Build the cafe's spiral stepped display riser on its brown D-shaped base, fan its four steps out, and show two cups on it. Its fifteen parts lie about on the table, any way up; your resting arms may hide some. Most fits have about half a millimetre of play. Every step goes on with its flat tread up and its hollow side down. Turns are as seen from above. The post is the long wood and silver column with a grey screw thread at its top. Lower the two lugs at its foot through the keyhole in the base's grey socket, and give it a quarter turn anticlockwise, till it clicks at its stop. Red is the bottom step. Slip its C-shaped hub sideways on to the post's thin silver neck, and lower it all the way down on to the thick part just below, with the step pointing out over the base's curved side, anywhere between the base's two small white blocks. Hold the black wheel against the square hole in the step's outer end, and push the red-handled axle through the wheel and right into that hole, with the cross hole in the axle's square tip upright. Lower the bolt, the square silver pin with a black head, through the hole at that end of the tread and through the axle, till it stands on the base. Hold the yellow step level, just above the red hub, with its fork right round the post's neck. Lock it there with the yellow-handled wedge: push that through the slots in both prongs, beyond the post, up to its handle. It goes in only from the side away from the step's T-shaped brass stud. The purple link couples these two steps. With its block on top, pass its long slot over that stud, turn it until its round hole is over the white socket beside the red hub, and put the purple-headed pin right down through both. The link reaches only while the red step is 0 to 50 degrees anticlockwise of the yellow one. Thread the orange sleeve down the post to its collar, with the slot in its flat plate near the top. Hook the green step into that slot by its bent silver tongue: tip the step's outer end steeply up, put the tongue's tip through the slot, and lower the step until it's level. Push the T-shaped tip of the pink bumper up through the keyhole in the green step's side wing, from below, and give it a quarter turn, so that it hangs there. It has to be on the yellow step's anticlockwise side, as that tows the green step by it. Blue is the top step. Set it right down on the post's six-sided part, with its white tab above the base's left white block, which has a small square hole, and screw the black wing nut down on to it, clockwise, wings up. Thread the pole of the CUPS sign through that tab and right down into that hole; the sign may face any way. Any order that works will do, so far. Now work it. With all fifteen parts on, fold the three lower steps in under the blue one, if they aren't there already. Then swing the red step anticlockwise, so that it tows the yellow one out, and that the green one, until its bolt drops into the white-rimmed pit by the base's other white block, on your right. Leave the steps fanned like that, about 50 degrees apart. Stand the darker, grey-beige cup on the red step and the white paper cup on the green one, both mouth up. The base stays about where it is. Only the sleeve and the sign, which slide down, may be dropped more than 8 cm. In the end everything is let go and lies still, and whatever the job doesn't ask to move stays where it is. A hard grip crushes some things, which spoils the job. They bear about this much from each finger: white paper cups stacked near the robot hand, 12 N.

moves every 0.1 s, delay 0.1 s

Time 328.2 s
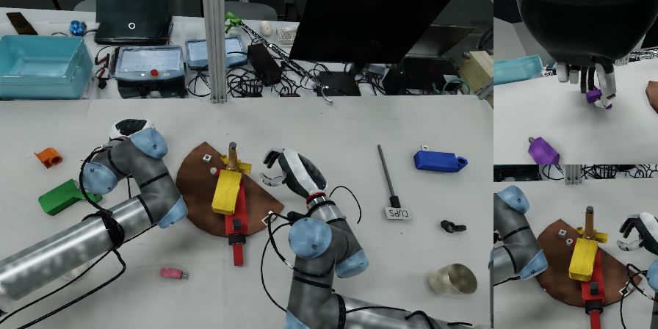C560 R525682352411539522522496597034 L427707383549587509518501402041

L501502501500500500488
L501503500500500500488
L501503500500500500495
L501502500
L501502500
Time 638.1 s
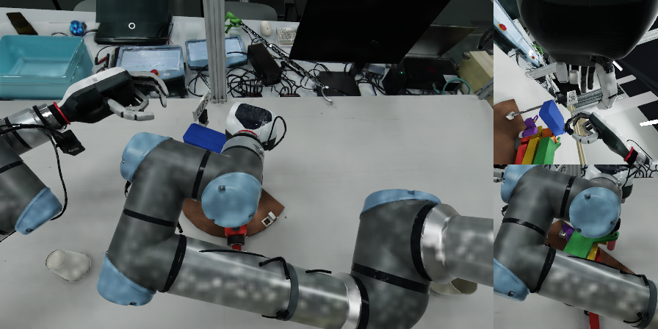C560 R502647353454586521541499591065 L454623358589463474469493405059

R498501497500517500490
R497501498500517500490
R497501498500517501490
R497501498499517500490
R497501498499517500490
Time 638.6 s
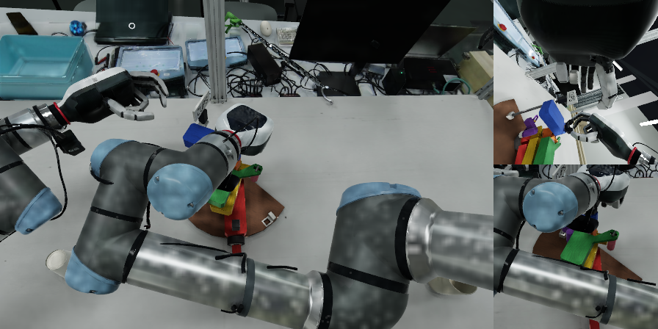C560 R501647353461586533564499577065 L454623358589463474469493405059

R498501498499511500490
R499501499500505501490
hold
hold
hold
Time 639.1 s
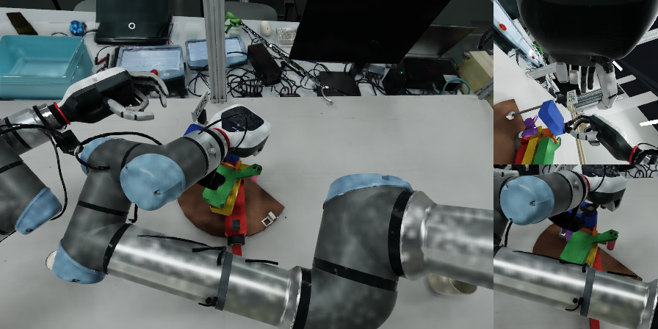C560 R501647353465586538573499569065 L454623358589463474469493405059

hold
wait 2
R500501499499500500514
R500501499499500500512
R500501499499500500511
hold
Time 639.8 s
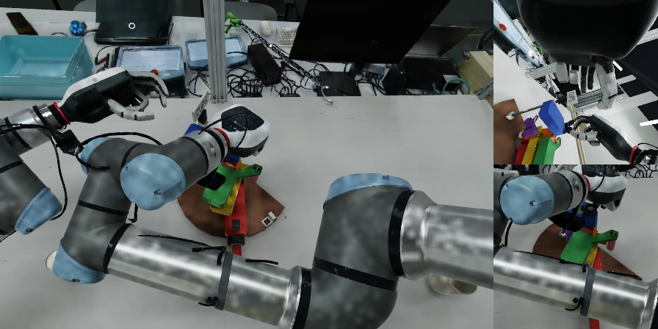C560 R501647352466586537573499569065 L454623358589463474469493405059

hold
hold
R500500500500500501514
R500500500500500501514
R500499500500500500509
R500499500500500500505
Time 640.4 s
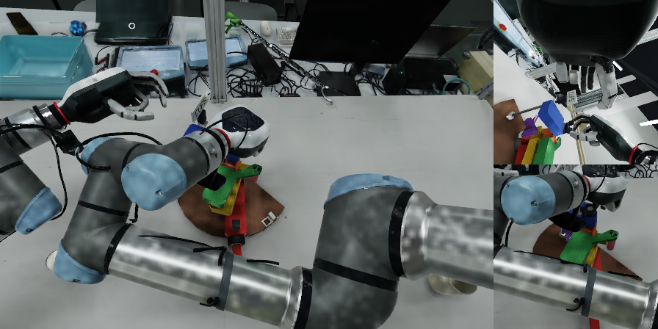C560 R501648352465586537573500569073 L454623358589463474469493405059

R500499500500500500505
R499498500500500501505
R501500500500500500505
R501500500500500500505
hold
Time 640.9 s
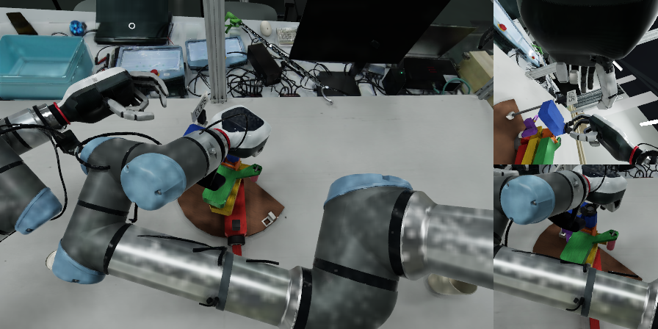C560 R501648352465586537573500569074 L454623358589463474469493405059

hold
hold
R500489501502497498500
R500478501504494496500
R500481500507488493500
R500493498508485491500
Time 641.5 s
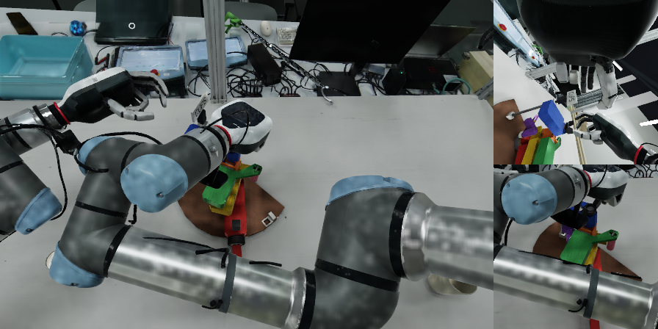C560 R501643353466586538569496572074 L454623358589463474469493405059

R500502498509482490505
R499501499509482490505
R499502499509482490500
R499501499509483490500
R500502498509483490500
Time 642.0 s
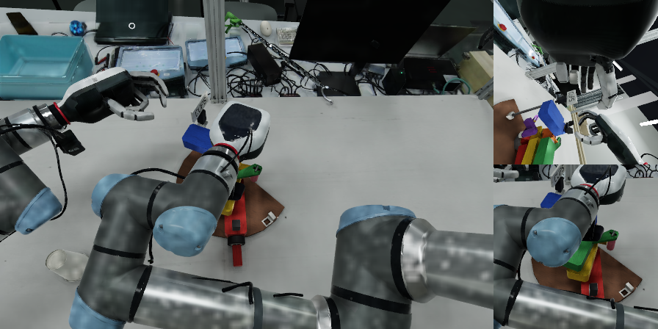C560 R501642353468585541546475586074 L454623358589463474469493405059

R500501498509483490500
R500501498509482490505
R499501499509482490505
R500501499509482490500
R500502499509483490500
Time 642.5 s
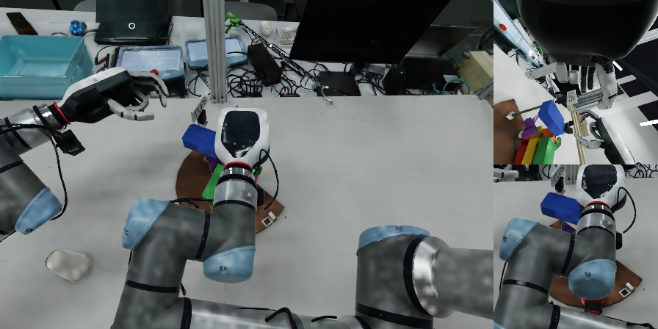C560 R502641353470584545516458589075 L454623358589463474469493405059

R500501498509483490500
R499502498509482490500
R499501498509482490505
R500501499509482490505
R501500500509483490500
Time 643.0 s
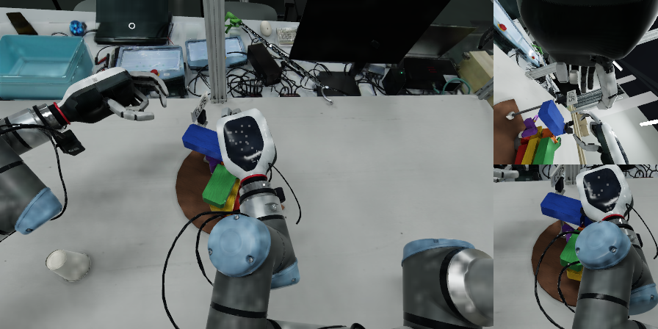C560 R502642353469582549485445582075 L454623358589463474469493405059

R501500500509482490500
R500500500509482490500
R500499500509482490500
R499499500510483490505
R500499500510483490505
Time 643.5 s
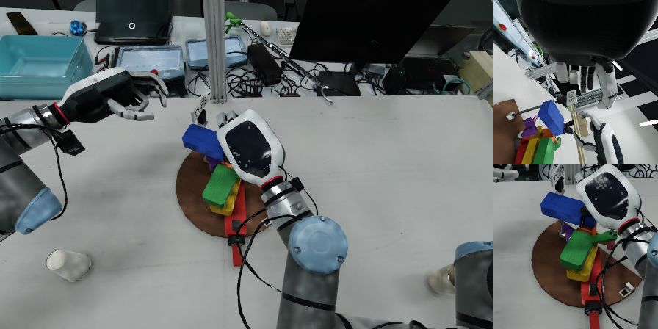C560 R502642353468580552455440566075 L454623358589463474469493405059

R500500500510482490500
R500499500509482490500
R499499500509482490500
R499499500509483491500
R500499500509482491500
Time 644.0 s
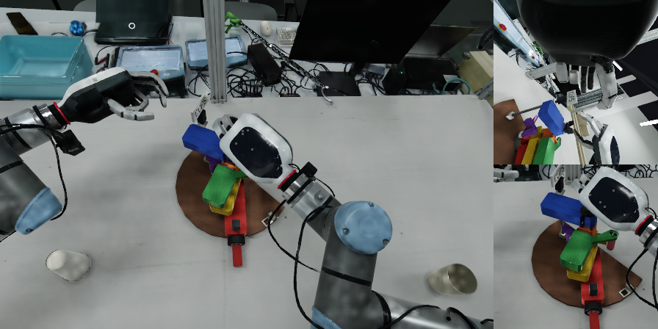C560 R502642353466577554430441541075 L454623358589463474469493405059

R500500500509482490500
R501500501509482490500
R500500500510483490500
R500500500510483490500
R500500500510483490500
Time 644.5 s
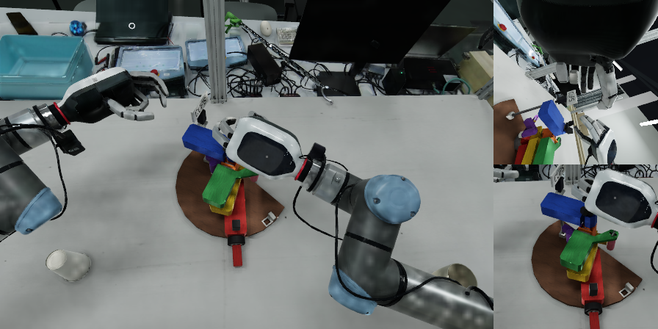C560 R502642353463574555415449511075 L454623358589463474469493405059

R500500501509482490500
R500500500509482490500
R500500500509482490500
R499499500509482491500
R499499501509482491500
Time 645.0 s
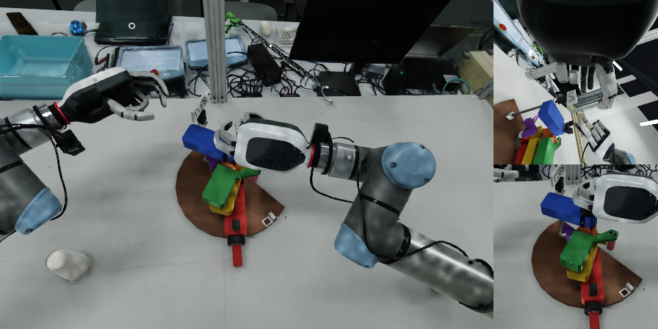C560 R503642353459573555409464480076 L454623358589463474469493405059

R498499500510482490500
R498498500510483490500
R498498500510483490500
R499498501509482491500
R499498500509482490500
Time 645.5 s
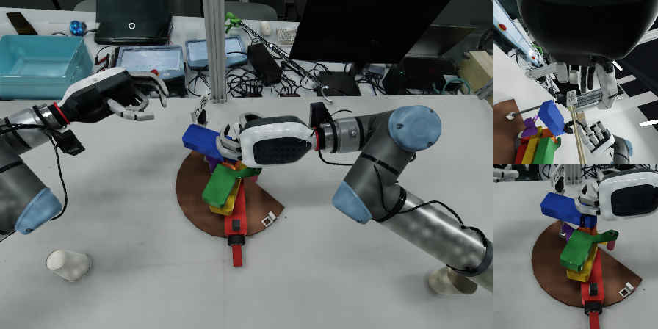C560 R503642353455571554414483452076 L454623358589463474469493405059

R499501500508485492500
R498502500506489494500
R499505500505491496500
R499503500504492496500
R499502500503495497500
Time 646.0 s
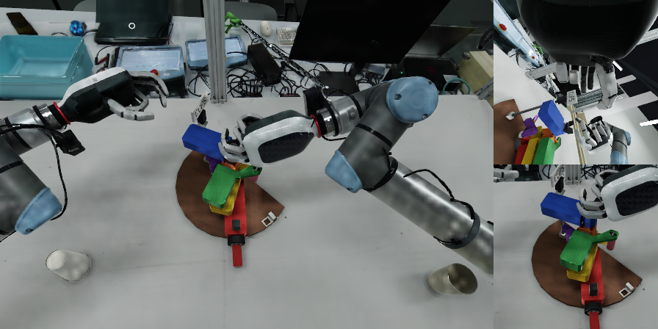C560 R503643353453571552424497435076 L454623358589463474469493405059

R498501500501498499490
R498501500500499500490
R498502500
R499504499
R498503499
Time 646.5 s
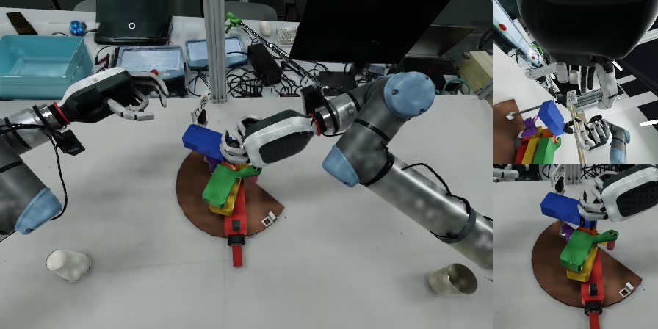C560 R503644353452571552427500432074 L454623358589463474469493405059

R498503499
R498504499
R498503499
R498504499
R498504499
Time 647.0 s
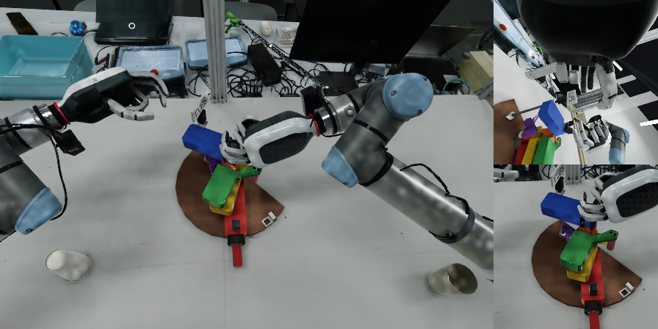C560 R503645354452571552427500432074 L454623358589463474469493405059

R498504498
R498504498
R499504498
R499504499
R499502499
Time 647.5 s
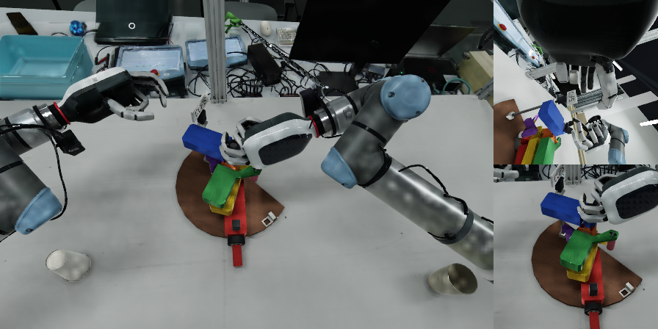C560 R503647354452571552427500432074 L454623358589463474469493405059

R498502499
R498501498
R498501498
hold
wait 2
R499499500501500500460
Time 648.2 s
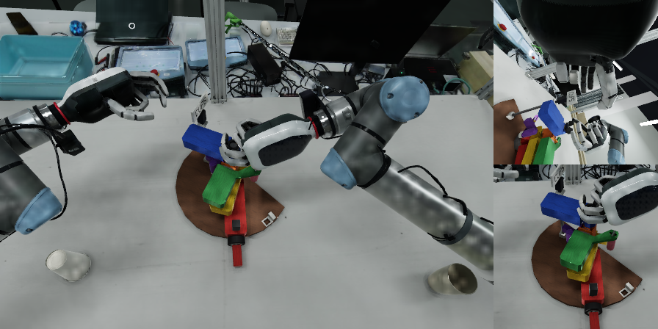C560 R503647353452571551427500432073 L454623358589463474469493405059

R499499500501500500460
R500499500500500500460
R500499500500500500460
R500500500500500500460
hold
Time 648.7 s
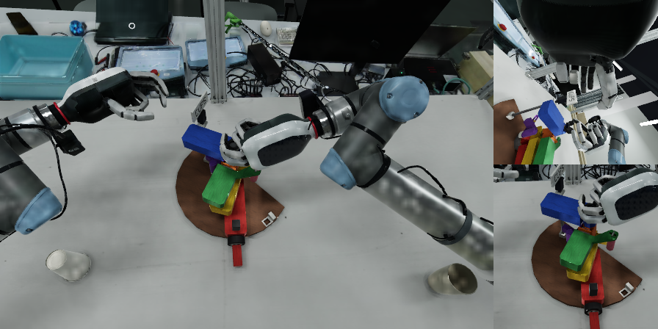C560 R503647353452571552427500432065 L454623358589463474469493405059

hold
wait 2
R500500500500507500490
R500500500500513500490
R500500498500517500490
R500501498500517500490
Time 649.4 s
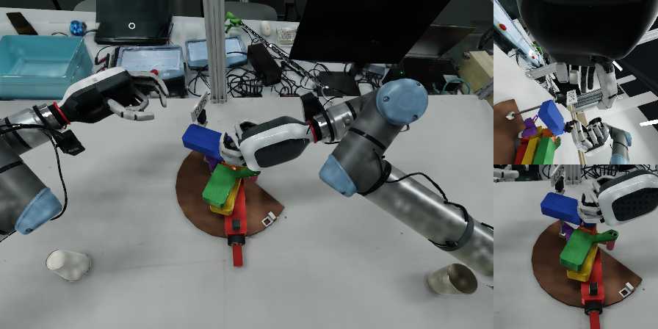C560 R503647353457571556420500439065 L454623358589463474469493405059

R500502498500517500490
R500502499500518500490
R500502499500517500490
R500502498500517500490
R500500500500500500490
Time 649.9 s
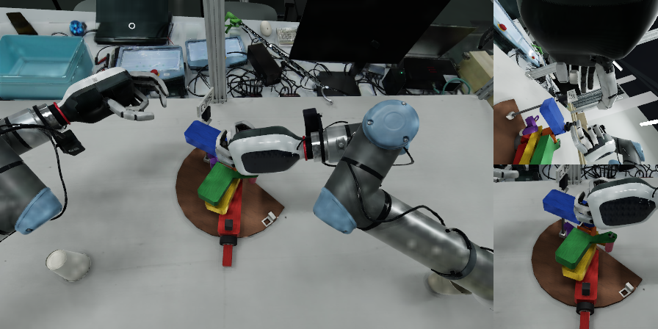C560 R502647353474570566407500463065 L454623358589463474469493405059

R500500500500500500490
R501499501
R500499499500504500490
hold
hold
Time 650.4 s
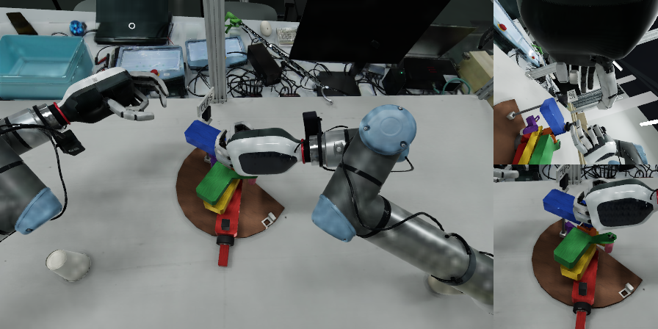C560 R502647353475571566406500465065 L454623358589463474469493405059

hold
hold
R501499501500500500514
R501499501500500500512
R500499501500500500511
hold
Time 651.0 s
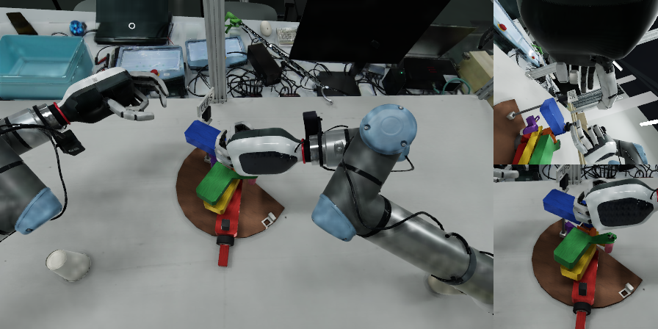C560 R502647353475571566406500465065 L454623358589463474469493405059

hold
hold
R500500500500500500514
R501500499500500500514
R501500499500500500510
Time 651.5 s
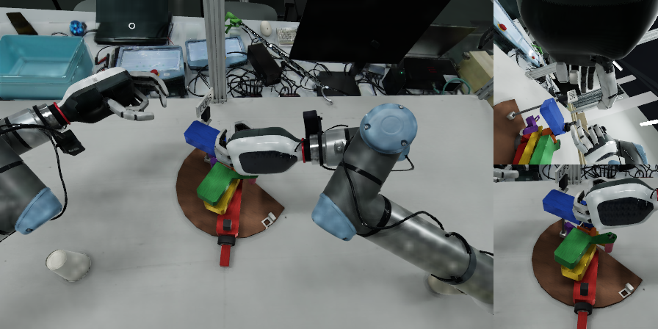C560 R502646353475571566406500465070 L454623358589463474469493405059

R501500499500500500505
R501501499500500500505
R501501499500500500505
hold
hold
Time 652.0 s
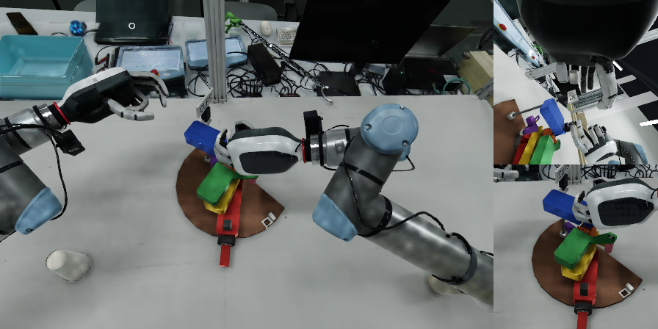C560 R502646353475570566406500465074 L454623358589463474469493405059

hold
R499491500497500499500
R499480500494500498500
R499482501488500495505
R499491502485500494505
R499501503482500493506
R499501504482501493506
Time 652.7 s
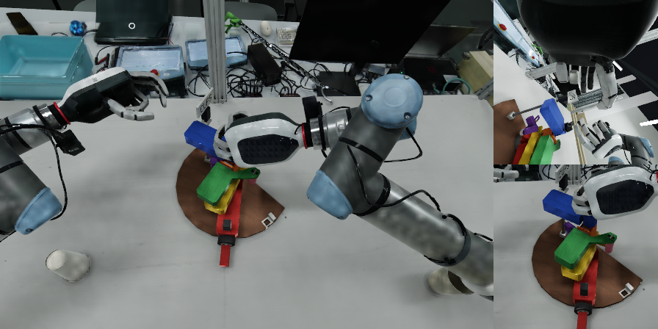C560 R502642353479581555406500465074 L454623358589463474469493405059

R499501504481501493505
R499500504482500493505
R500502503486500495505
R500503502491500496500
R500505501494500498500
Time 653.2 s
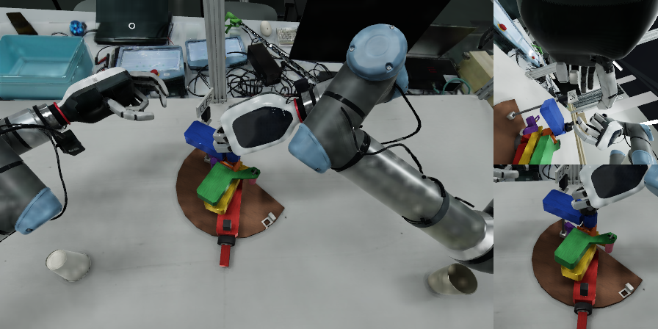C560 R502643354488594532406500465076 L454623358589463474469493405059

R499504502495500498500
R499503502496500498500
R499502501496500498500
hold
R500501501499500500490
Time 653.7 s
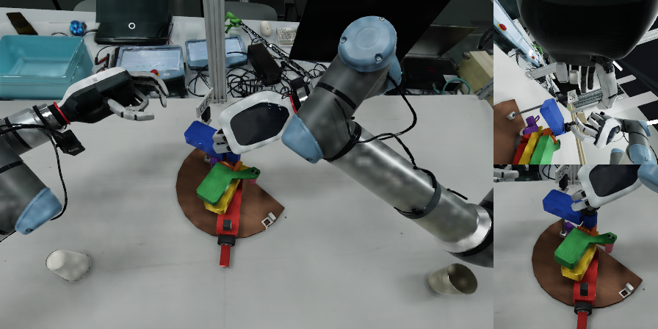C560 R502645354491596525406500465076 L454623358589463474469493405059

R500501502500500500490
R500502502
R500504501
R500503500
R500504500
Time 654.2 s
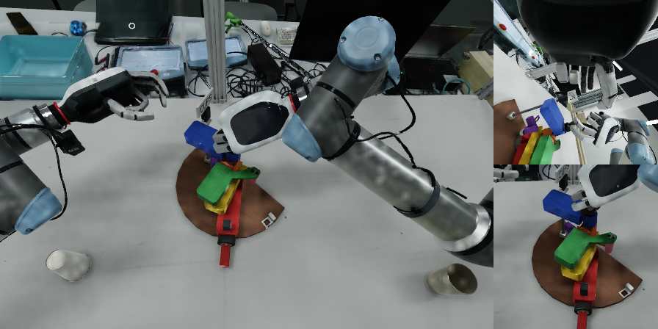C560 R502646354491597524406500465074 L454623358589463474469493405059

R500504499
R500504500
R500504500
R500504500
R500504499
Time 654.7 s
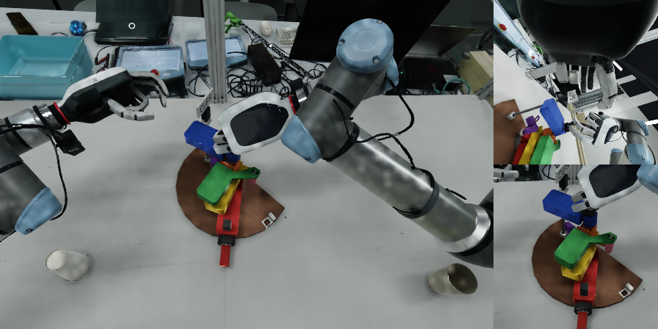C560 R502647354491597524406500465074 L454623358589463474469493405059

R500504500
R500504500
R500503500
hold
hold
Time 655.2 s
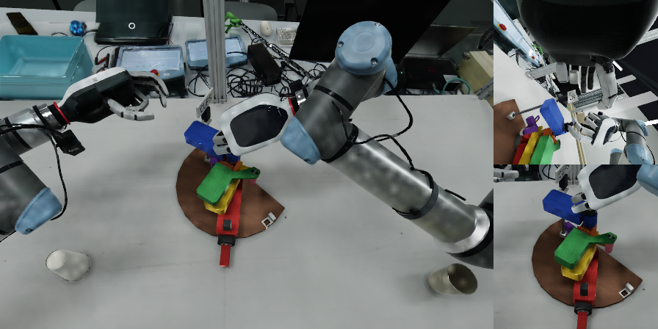C560 R502648354491597524406500465074 L454623358589463474469493405059

R500501500500500500460
R500501500500500500460
R500501500500500500460
R501501500500500500460
R501500500500500500460
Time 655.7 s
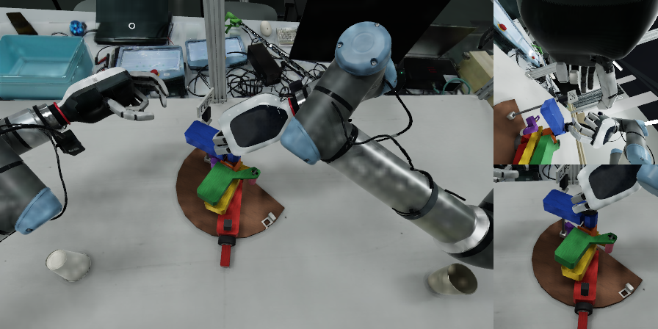C560 R502648354491597525406500465065 L454623358589463474469493405059

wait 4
R501501499500507500490
R501501499500513500490
R500501498500517500490
R500501499499517500490
R500501498499517500490
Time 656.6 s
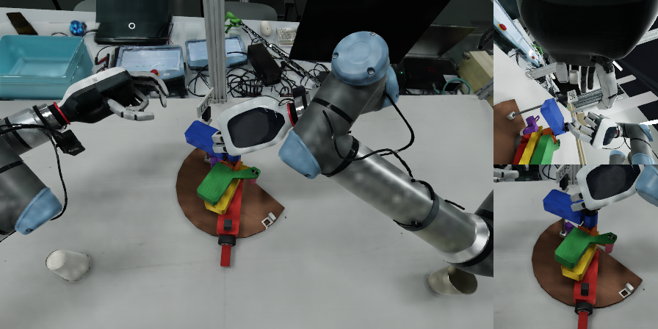C560 R502648354495596526402500480065 L454623358589463474469493405059

R501501499500517500490
R501501498500517500490
R501501498500517500490
R500501498499518500490
R500501498499517499490
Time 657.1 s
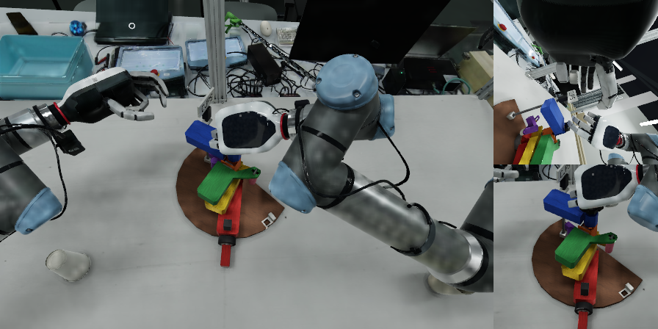C560 R502648354501596526400500507065 L454623358589463474469493405059

R499501498499517500490
R500501498500517500490
R500501498500518500490
R500501498500518499490
R500501498499517500490
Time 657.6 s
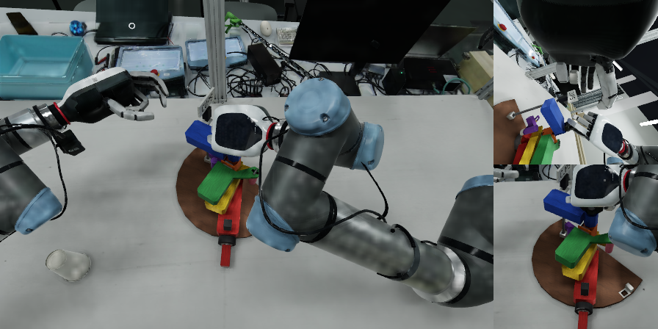C560 R502648354509596525406500534065 L454623358589463474469493405059

R499501498499517500490
R500501498499517500490
R499501498500517499490
R500501499500517500490
R499501499500517500490
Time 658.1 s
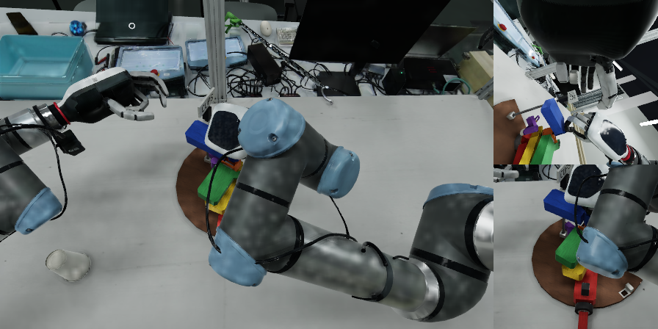C560 R502649354515596522418500557065 L454623358589463474469493405059

R500501499499511500490
R500501498499505500490
hold
hold
hold
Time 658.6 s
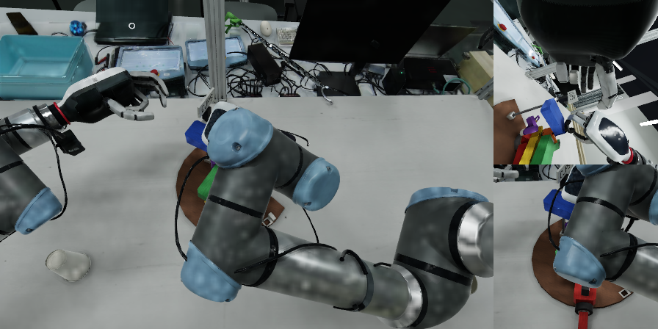C560 R501649354517597519426500567065 L454623358589463474469493405059

hold
R500500499500506499490
R500500499500512499490
R500500499500517499490
R500500499500517500490
R500500499500517500490
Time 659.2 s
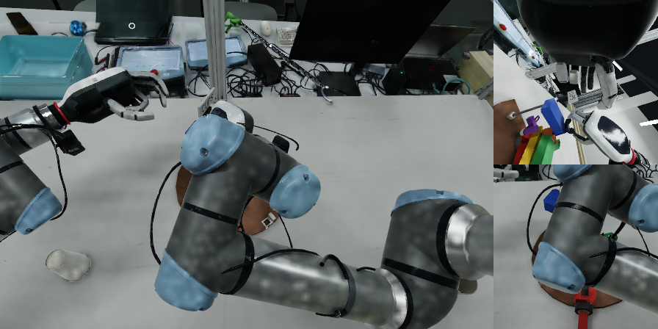C560 R501649354520596517437500577065 L454623358589463474469493405059

R500500498500517500490
R500500498499517500490
R500500498499518500490
R500500499499518500490
R500500499500517499490
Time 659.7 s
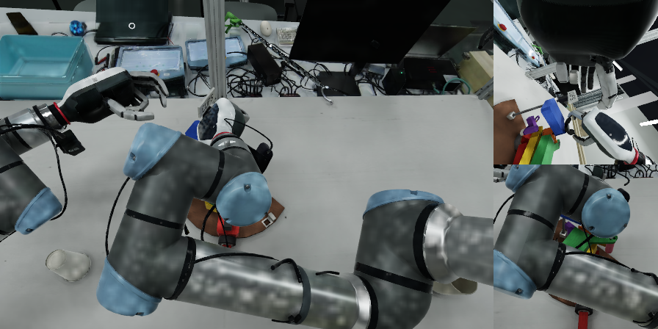C560 R501649354523597510460500592065 L454623358589463474469493405059

R500500499500517499490
R500500498500517499490
R500500498500517500490
R500500498500517500490
R500500498499517500490
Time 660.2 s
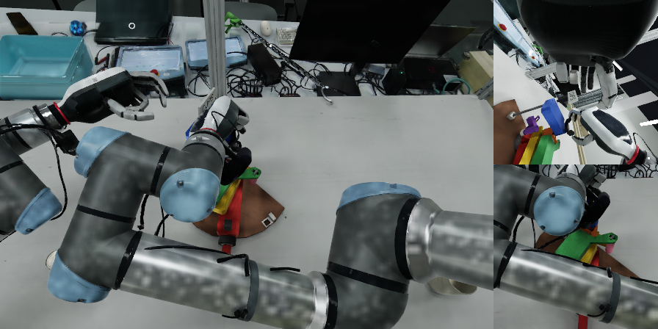C560 R501649354526597504486499599065 L454623358589463474469493405059

R500500498499517500490
R500500499499517500490
R500501499499518500490
R500501499499518500490
R500500498499517500490
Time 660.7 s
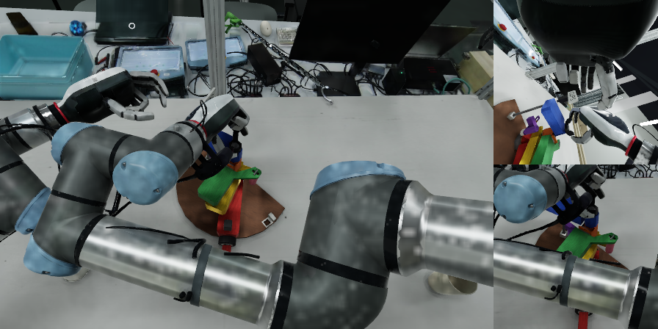C560 R501649354526597497513499599065 L454623358589463474469493405059

R500500498500511500490
R500500498499505500490
hold
hold
hold
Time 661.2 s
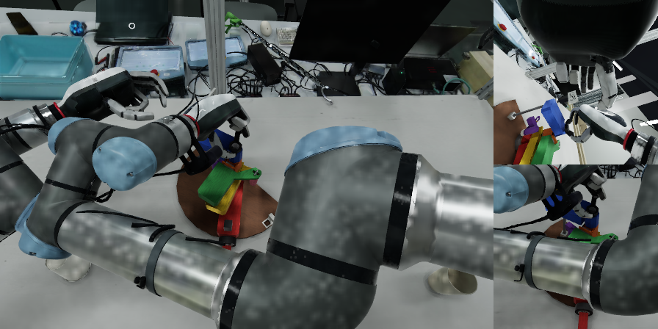C560 R501649353526596494525500597065 L454623358589463474469493405059

hold
hold
R499501500500500501514
R499501500500500501511
R500501500500500500510
hold
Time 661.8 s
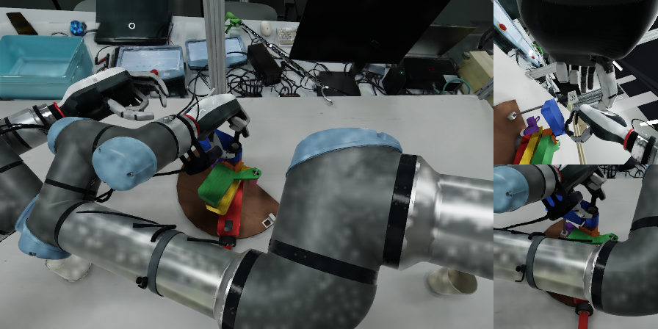C560 R501649353525597494525500597066 L454623358589463474469493405059

hold
hold
R499500499499500501514
R498499499499500501514
R499499499500500501509
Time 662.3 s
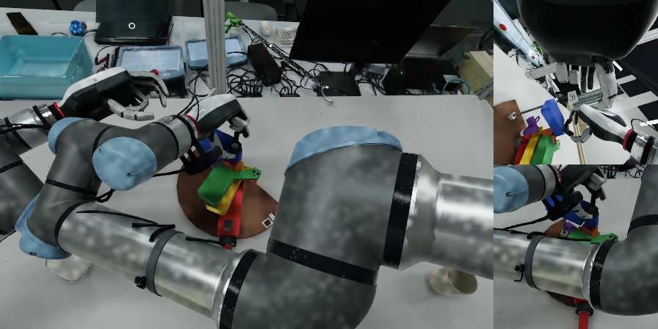C560 R501649353525596493525500597071 L454623358589463474469493405059

R500499501500500500505
R499498501501500500505
R500499501500500500505
R498497501501500501505
R499499500500500500505
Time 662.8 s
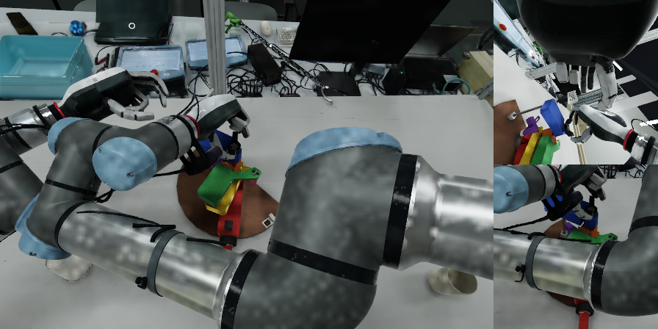C560 R501649353525597494525500597073 L454623358589463474469493405059

R502501501
hold
R498498500
hold
R502501500
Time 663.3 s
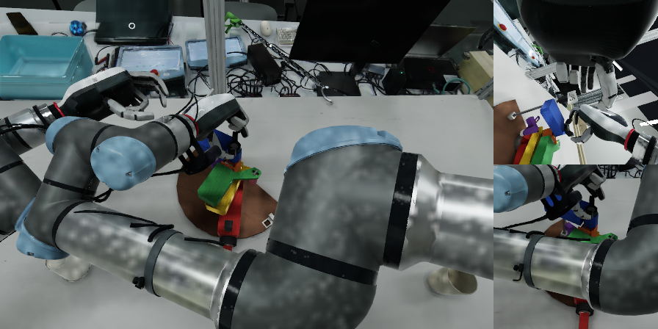C560 R500649353525597494525500597074 L454623358589463474469493405059

R502501501
R500500501
hold
hold
hold
